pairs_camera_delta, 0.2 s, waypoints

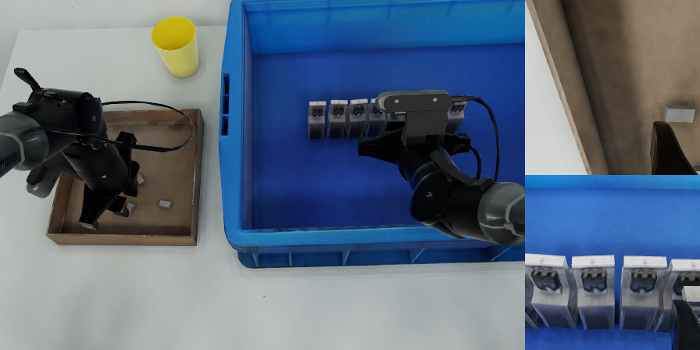R 203 -77 728, 4 -50 86, 100 -3 -6, 15. L -209 38 752, 6 48 88, 26 -86 45, 27. Camera 715, -6 -45 -89

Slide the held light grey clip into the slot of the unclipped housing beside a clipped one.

R: position x=-1 y=-3 z=+2 rotation rx=+0.3 ry=-0.1 rz=+0.0 grip=-3 | L: position x=-6 y=+3 z=+12 rotation rx=+0.2 ry=+0.4 rz=+0.7 grip=+1
